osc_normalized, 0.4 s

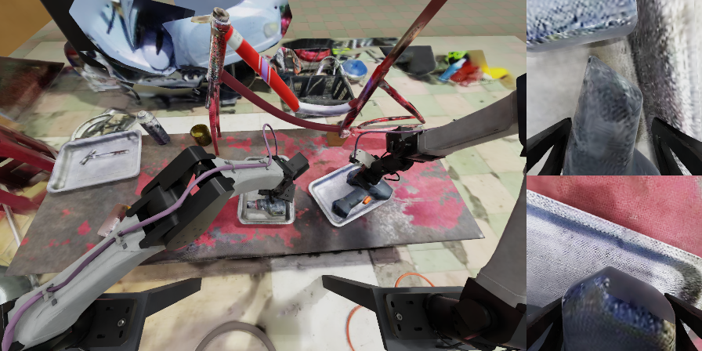R 393 -391 42, 16 20 -97, 72 -69 -2, 84. L 334 -62 23, 16 -5 -99, -27 -96 1, 74. Camera 103 -2 641, 44 -1 -90, -2 -100 1

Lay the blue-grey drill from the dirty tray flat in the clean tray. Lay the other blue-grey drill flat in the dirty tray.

[0.021, -0.015, 0.125, -0.009, -0.001, -0.004, 0.03, 0.063, -0.081, 0.154, -0.052, -0.072, -0.054, 0.28]
